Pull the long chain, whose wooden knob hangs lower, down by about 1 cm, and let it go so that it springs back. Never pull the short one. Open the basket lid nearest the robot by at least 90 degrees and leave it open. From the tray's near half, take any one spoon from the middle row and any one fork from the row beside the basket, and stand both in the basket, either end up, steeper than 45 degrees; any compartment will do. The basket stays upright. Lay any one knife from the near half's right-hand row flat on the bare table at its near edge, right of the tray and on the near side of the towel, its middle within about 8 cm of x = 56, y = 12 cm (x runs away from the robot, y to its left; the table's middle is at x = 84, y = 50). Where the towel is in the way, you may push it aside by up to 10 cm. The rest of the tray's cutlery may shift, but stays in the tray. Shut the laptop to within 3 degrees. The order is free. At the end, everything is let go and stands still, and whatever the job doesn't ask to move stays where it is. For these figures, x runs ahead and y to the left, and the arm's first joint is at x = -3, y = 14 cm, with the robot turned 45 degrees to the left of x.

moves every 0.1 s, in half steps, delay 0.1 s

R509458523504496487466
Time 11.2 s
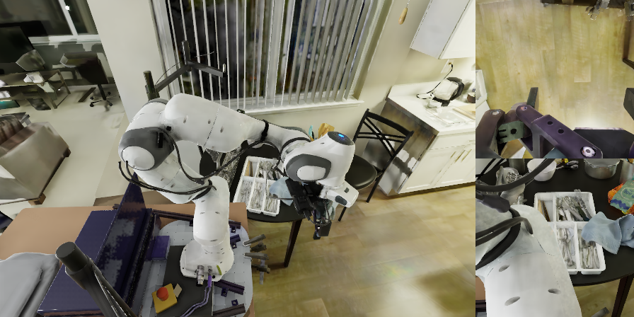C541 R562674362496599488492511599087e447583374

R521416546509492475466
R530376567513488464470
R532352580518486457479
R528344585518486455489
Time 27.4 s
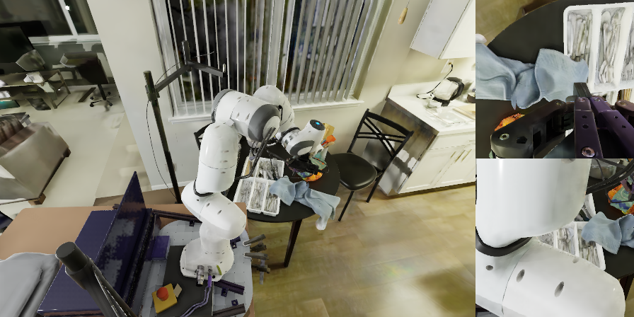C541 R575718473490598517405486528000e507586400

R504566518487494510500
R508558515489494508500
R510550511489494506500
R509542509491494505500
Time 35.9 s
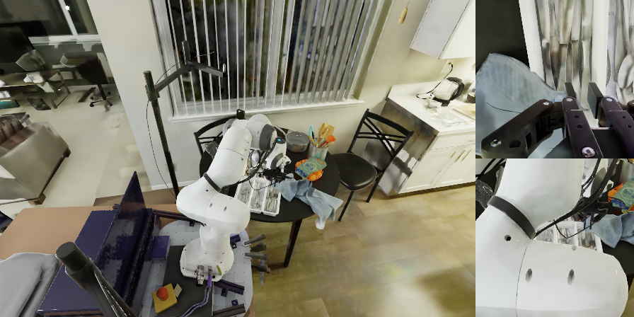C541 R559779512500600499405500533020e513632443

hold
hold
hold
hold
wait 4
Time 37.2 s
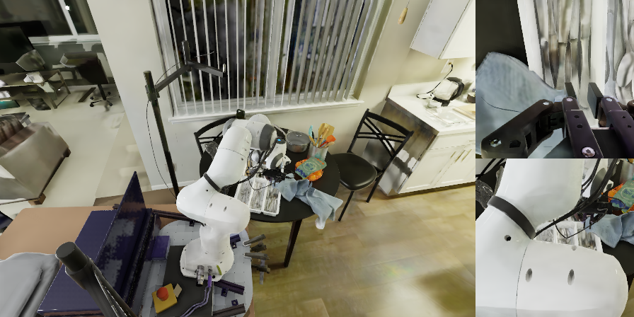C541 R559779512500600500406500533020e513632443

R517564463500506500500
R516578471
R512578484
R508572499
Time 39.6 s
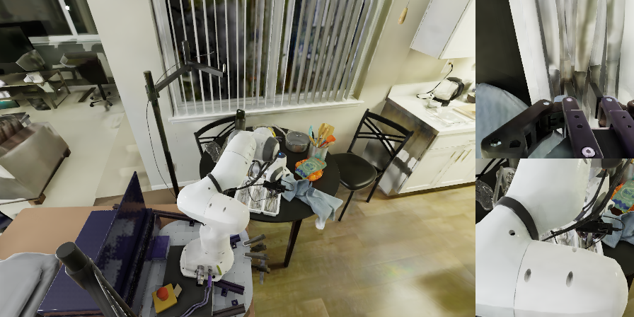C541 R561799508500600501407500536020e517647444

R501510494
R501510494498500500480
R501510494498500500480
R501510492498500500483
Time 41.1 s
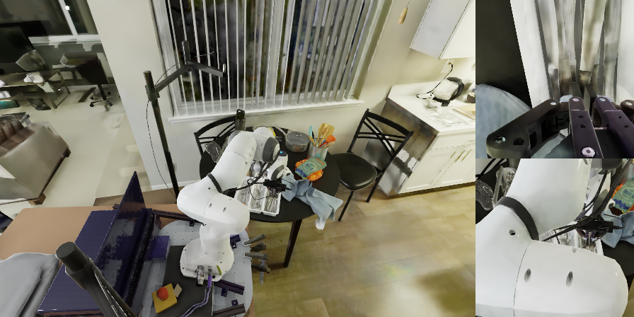C541 R561798507496600496407498535009e517648444

R481446436466500505491
R475454421478500499491
R469460405485502496491
R462442390497502492491
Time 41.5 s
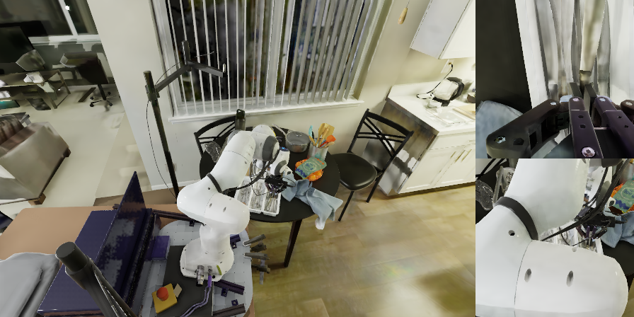C541 R559796501490598483406496535009e517646444

R460422386509502489490
R473400395518506485491
R482382404526510484490
R512394415521524489490
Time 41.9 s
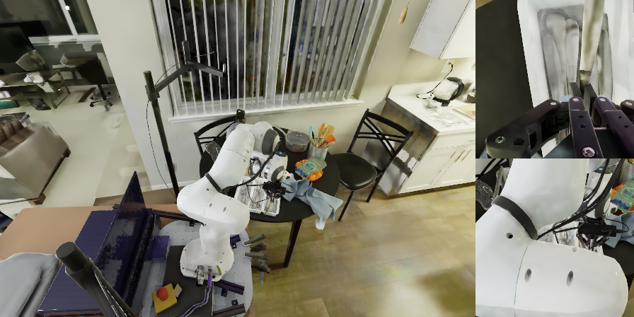C541 R557793490496599488407500537009e516636442

R535412420513538494491
R537434436508534499491
R549452447506540499491
R554464454506544497491
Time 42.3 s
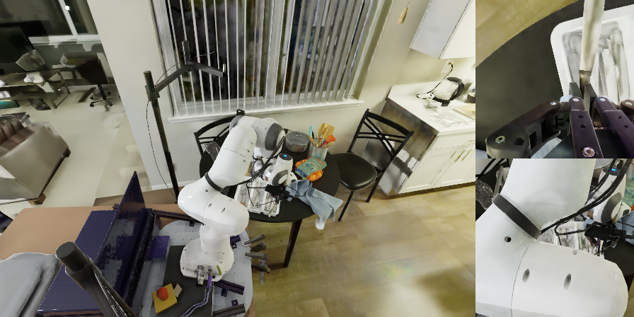C541 R564785480498600495413501549009e520626436

R541468464504540497491
R550470465504542497490
R561470463504546497491
R554472470503540495491
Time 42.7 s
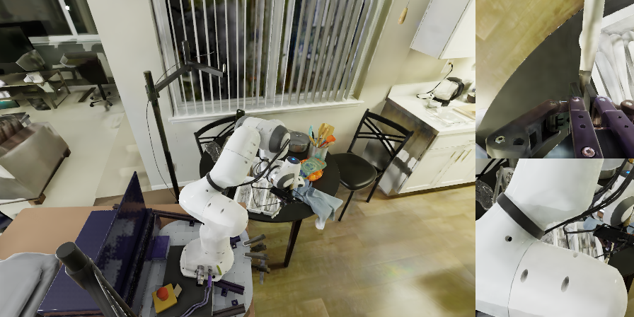C541 R572784474498600497423500564009e524625433

R566474468503542495491
R570476466501546496491
R559480474502540498491
R557502476502540498491
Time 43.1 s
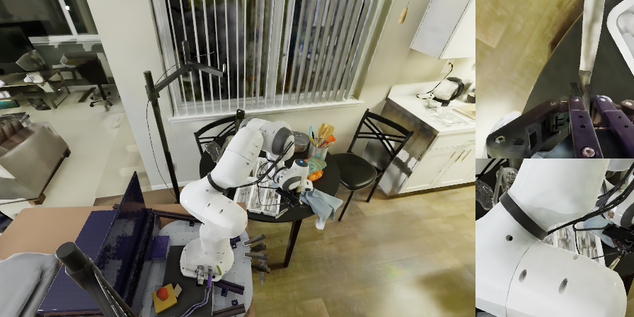C541 R582783469500600499437500577009e528626431

R552524479502540500491
R533552489500530500491
R518564499500520500491
R503566510500512500491
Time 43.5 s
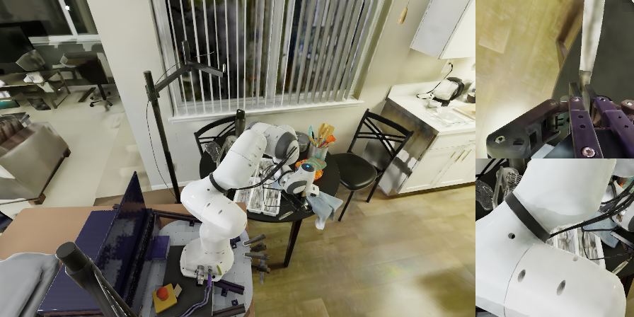C541 R590788466500600500449500586009e531631430

R498556516500510500491
R499542520502508498491
R504520518502508498491
R505508522504506497491
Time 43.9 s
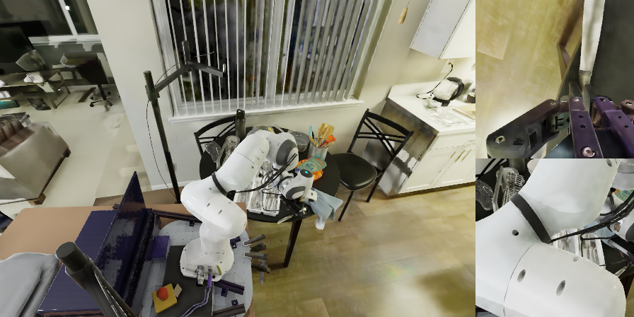C541 R589798466499600499451500587009e533640432

R505500523504506497491
R504498526504506497491
R503498524502506498491
R503498522502506498491
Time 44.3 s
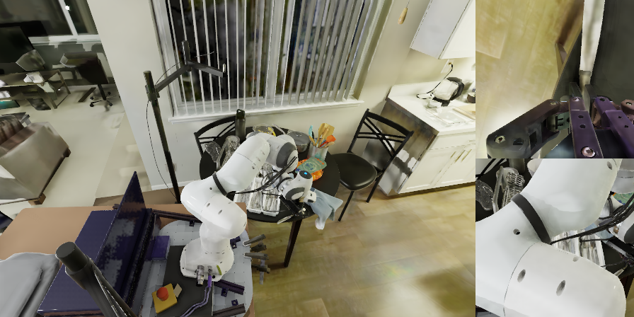C541 R589801468499600500451500587009e534643432

R503498522502506498491
R501498520500506498491
R498496516500506498491
R495496511500506498491
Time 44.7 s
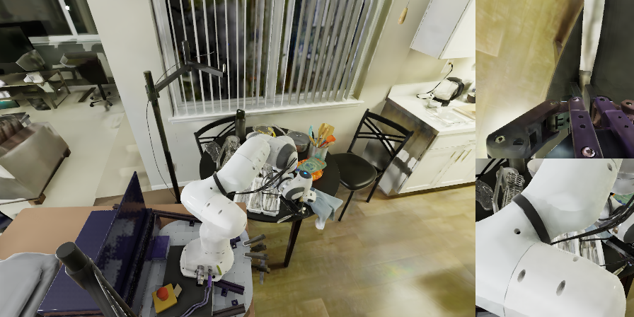C541 R590802470499600501451499587009e534645433

R495496507
R495496507
R495496507
R495496507
R495496505
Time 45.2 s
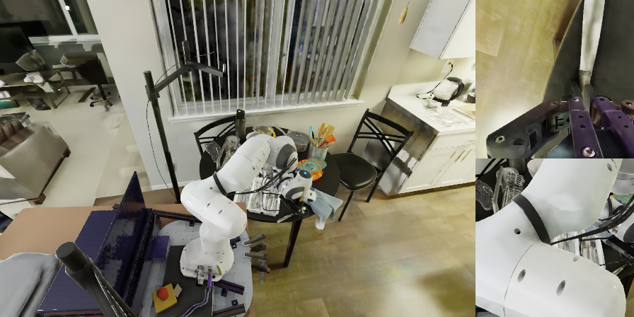C541 R590802471500600501452499588009e533645433

R495496505
R496496503
R498496500
R500496498
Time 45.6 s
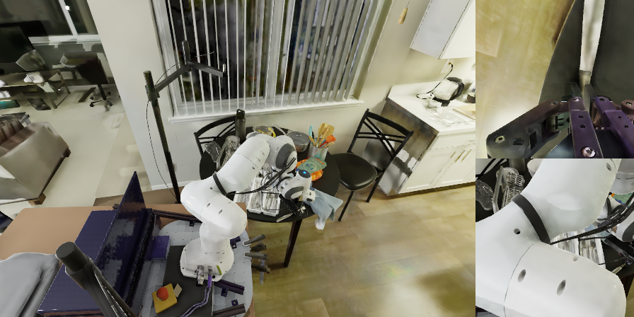C541 R589802472500600501453499588009e533645433

R501496496
R501496496
R501496496
R501496496
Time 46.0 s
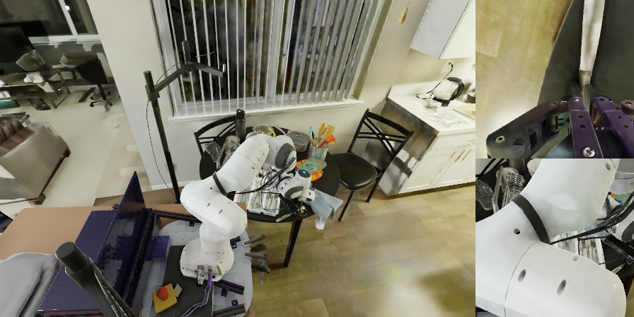C541 R589802472500600501453499588009e533645434

R501496496
R501496496
R501496496
R499496496
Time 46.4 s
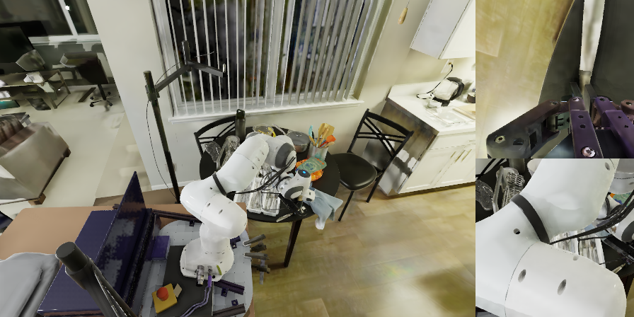C541 R589802472500600500453500588009e532645434

R500496498
R498496500
R498496500
R498496500500500500514
R498496500500500500511
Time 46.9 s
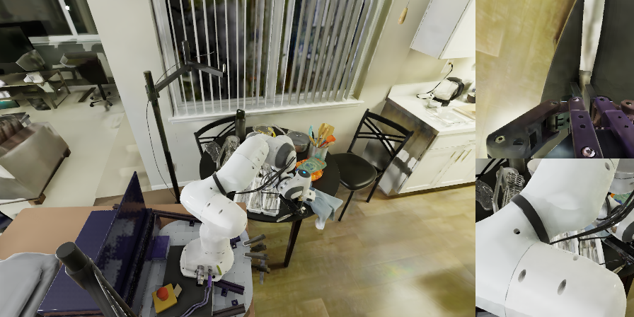C541 R589802472500600500453500588009e532645434

R498496500500500500511
R498496500
R498496498
R498496498
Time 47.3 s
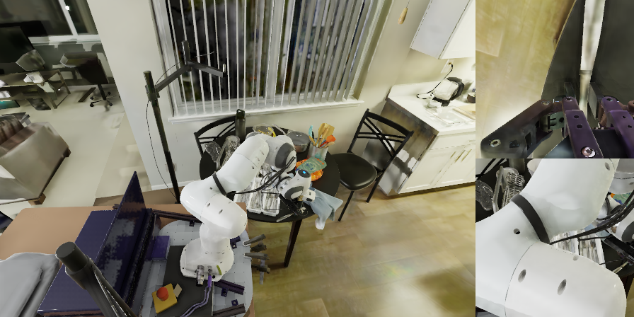C541 R589802472500600500453500588021e532645434

R500496498
hold
hold
hold
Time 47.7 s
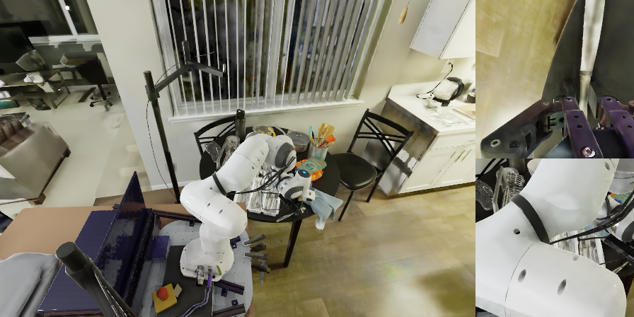C541 R589802471500600500453500588021e532645434

hold
R500456500
R500412500
R489374506
